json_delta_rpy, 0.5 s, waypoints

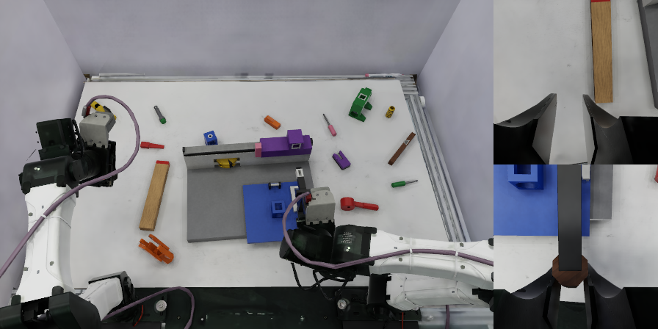R 131 -139 113, 68 6 -73, 8 -100 0, 22. L 269 338 202, 64 -10 -76, -17 -99 -2, 28. Camera -168 9 954, 52 0 -86, -1 -100 0

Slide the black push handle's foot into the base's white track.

{"right": {"position": {"x": 7.7, "y": -2.3, "z": -5.7}, "rotation": {"roll": 0.0, "pitch": 0.0, "yaw": -0.6}, "grip": 0.00}, "left": {"position": {"x": 0.2, "y": 0.1, "z": -0.7}, "rotation": {"roll": -0.4, "pitch": 0.1, "yaw": 0.3}}}
